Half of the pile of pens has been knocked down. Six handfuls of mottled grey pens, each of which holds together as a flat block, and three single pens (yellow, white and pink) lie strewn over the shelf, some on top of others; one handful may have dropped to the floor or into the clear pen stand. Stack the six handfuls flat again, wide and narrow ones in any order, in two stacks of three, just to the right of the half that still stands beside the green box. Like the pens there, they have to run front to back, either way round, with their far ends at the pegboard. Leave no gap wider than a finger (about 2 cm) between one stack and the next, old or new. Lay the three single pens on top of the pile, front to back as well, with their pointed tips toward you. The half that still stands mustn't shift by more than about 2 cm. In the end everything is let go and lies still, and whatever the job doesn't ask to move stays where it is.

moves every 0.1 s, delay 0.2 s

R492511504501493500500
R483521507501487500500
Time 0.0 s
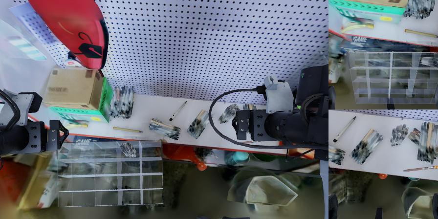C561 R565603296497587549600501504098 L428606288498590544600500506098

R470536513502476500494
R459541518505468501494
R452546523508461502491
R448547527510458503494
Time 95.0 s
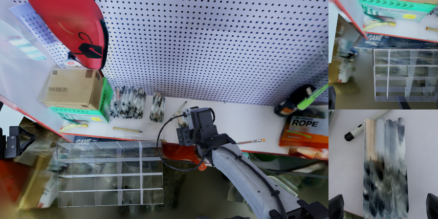C561 R533665315488584552597499524086 L407606285498589545600499505098

R495520523504502501500
R496514521504502501500
R496509519504502501500
R497502515504501501500
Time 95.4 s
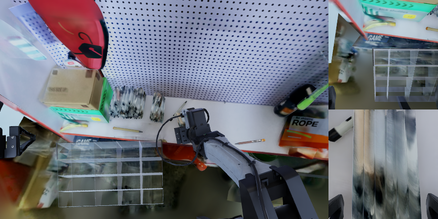C561 R531675320488585551597500524086 L407606285498589545600499505098

R499502509
R500502503
R501502501
R501502501
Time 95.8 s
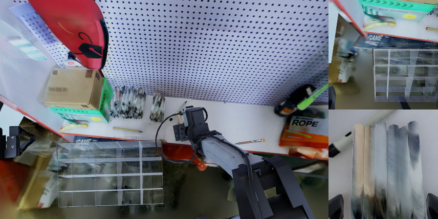C561 R530676324487583555597500524086 L407606285498589545600499505098

R501502500
R501502500
R501502499
R501502499
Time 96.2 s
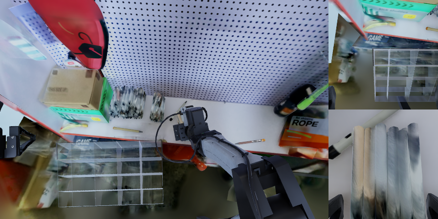C561 R530676324487583555597500524086 L407606285498589545600499505098

R501502498
R501502498
R501502498
R501502498
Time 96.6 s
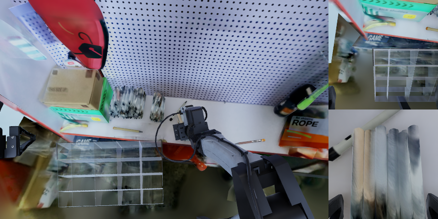C561 R530676325487583555597500524086 L407606285498589545600499505098

R501502498499501499460
R501502498499501499460
R501502497499501499460
R501502497499500499460
R501502497499500499460
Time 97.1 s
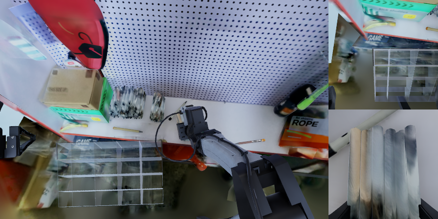C561 R530676325487583555597500523054 L407606285498589545600499505098

R501502498499501499460
R501486497
R502470498
R502449499
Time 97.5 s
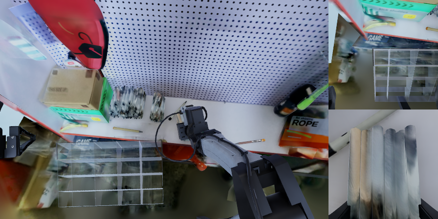C561 R530676325487583554597500523054 L407606285498589545600499505098

R501431501
R490416512507501502490
R481410521510502504490
R458431533509509503490
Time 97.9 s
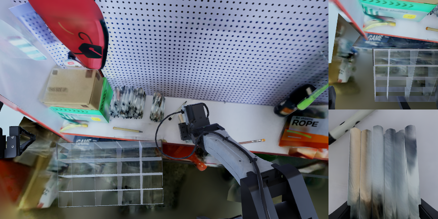C561 R532669321492588547598498521054 L407606285498589545600499505098

R438455540507514503490
R429476544506518503490
R433489543505521503490
R449496541505522502490
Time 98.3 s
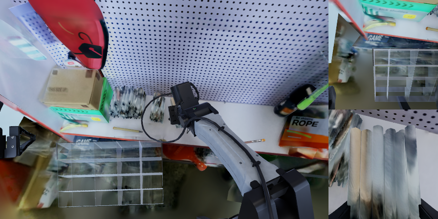C561 R518652331495586551599497514054 L407606285498589545600499505098

R458496544508521503490
R475502536509516503490
R487508528508511503490
R495500518508507503490
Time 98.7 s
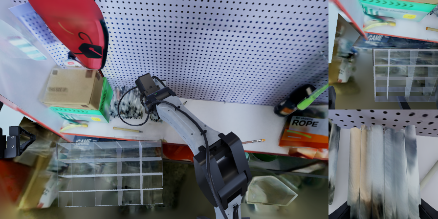C561 R500658342505587549600495497054 L407606285498589545600499505098

R494488517509504504490
R494488514508501504490
R494487514507501503490
R494487514507500503490
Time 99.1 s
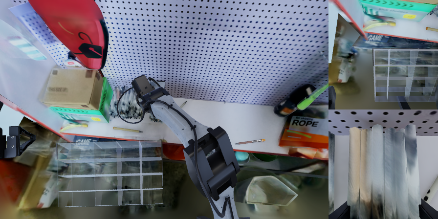C561 R500662344509587549599495490054 L407606285498589545600499505098

R493487514507500503490
R494487513507500503490
R494487511506500503490
R495488509505500503490
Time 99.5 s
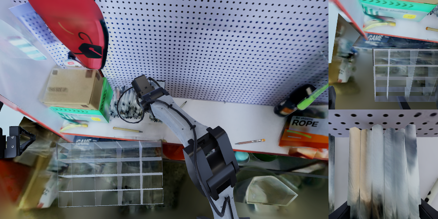C561 R499662345509586550599495490054 L407606285498589545600499505098

R496490506504500502490
R498493503
R500496501
R500497500
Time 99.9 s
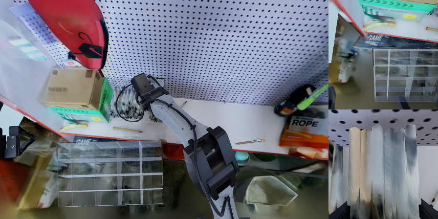C561 R498660348507584554599498489054 L407606285498589545600499505098

R500497499
R500497499
R500497500
R500497500
R500497500
R500497500
R500497500
R500497499
R500498499
R501498499
R501498499
hold
R500502499
R501506499
R501508499
R501511499
R501511498500499500522
R501510498499499500522
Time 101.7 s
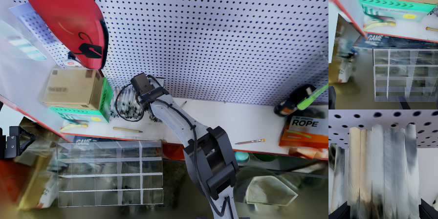C561 R498660348507583555599499489054 L407606285498589545600499505098

R501508498499500500519
R502508496
R502508495
R502509495
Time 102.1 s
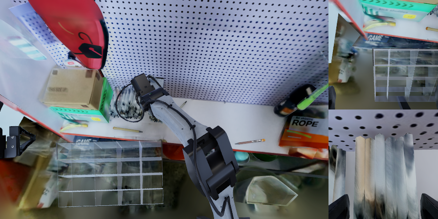C561 R497660349506582556599500489074 L407606285498589545600499505098

R500495487
R498481481
R496463473
R493451467
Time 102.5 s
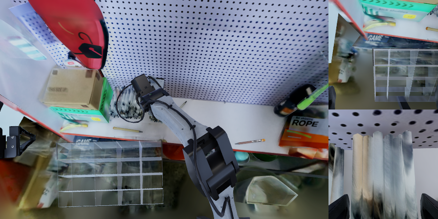C561 R498660348507583556599499489074 L407606285498589545600499505098

R497452469499491498500
R503458474498484496500
R513477486499472492500
R517497493497461489500
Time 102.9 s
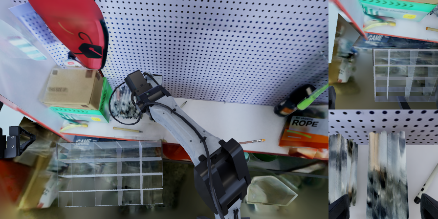C561 R496644340504581558600500493074 L407606285498589545600499505098

R520512501498454488500
R516514508500450489500
R510509509503446492492
R504502509506444494492
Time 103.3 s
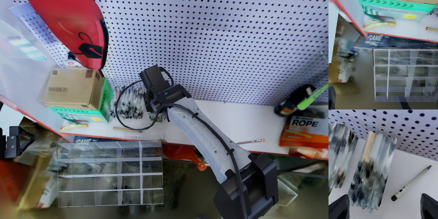C561 R504640338494582557597491524074 L407606285498589545600499505098

R503498508508443496490
R503499506508442497494
R503500503508442498491
R503501503508441499494
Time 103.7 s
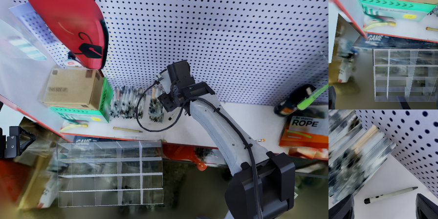C561 R512641343475581552575482564063 L407606285498589545600499505098

R498515503507444500491
R495535500504448500494
R486556492499461501491
R480563490497473503494
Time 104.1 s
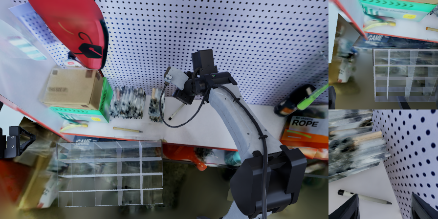C561 R518637347456577545536469588052 L407606285498589545600499505098

R477562491497483504492
R477562494497489505495
R475563497497492505500
R474564498497494505500
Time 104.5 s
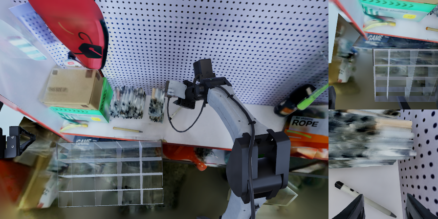C561 R517652346449579534515469594042 L407606285498589545600499505098

R476559498497495505500
R479554498497496505500
R484539498496497505500
R487527496496498505500
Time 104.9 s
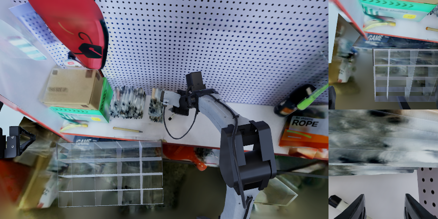C561 R513668347447578533511468594041 L407606285498589545600499505098

R490519494495498504500
R490518492494498504500
R491519490493498504500
R491519489492498504500
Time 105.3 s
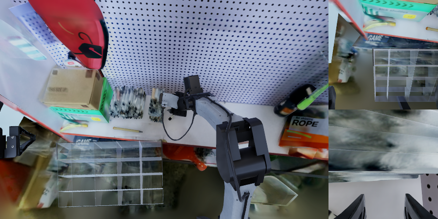C561 R511671348446577535511465593041 L407606285498589545600499505098

R492518489493498503500
R494514491494498502500
R497507493496499502500
R499506495
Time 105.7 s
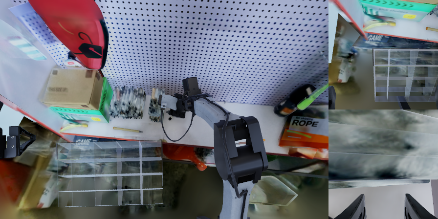C561 R510674347444577532510469594041 L407606285498589545600499505098

R500506496
R501505496
R502505497
R502505497
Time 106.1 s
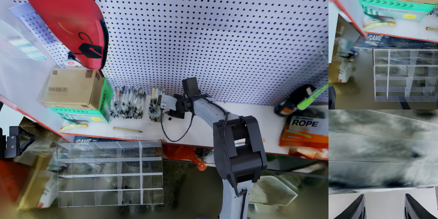C561 R509675347442576530510470595041 L407606285498589545600499505098

R502505497
R502505497
R502505498
R502504498
R502504498
R502504498
R501504498
R502504498
R502504498
R502504498
R502504498
R501504499
R501504498
R498504499
R495504499
R492503500
R489504500
R485503501
R483503501
R481503502
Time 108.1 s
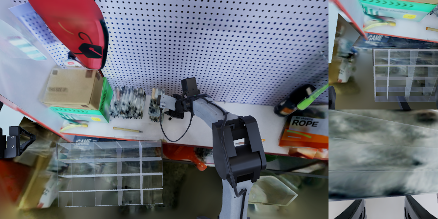C561 R507675347442576530511471595041 L407606285498589545600499505098

R477503502
R474503502
R473503501
R474503501
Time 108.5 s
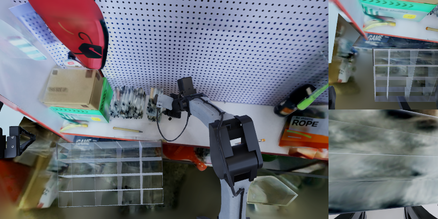C561 R504675347443577530511471595041 L407606285498589545600499505098

R476503501
R481503501
R486503500
R489503499
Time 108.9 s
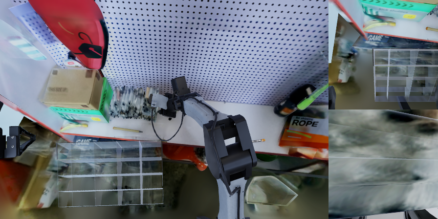C561 R499675348444577530511471595041 L407606285498589545600499505098

R490503499
R490503499
R490503499
R490503499
R490504499
R490503499
R490503499
R490503499
R490503499
R490503499
R503499498
R516495496
R526478495
R533462493
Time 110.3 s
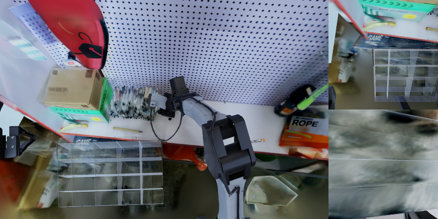C561 R498675348443577530511471595041 L407606285498589545600499505098

R543447492501497494500
R546432494505494491500
R546429497512485482500
R545428499519478476500
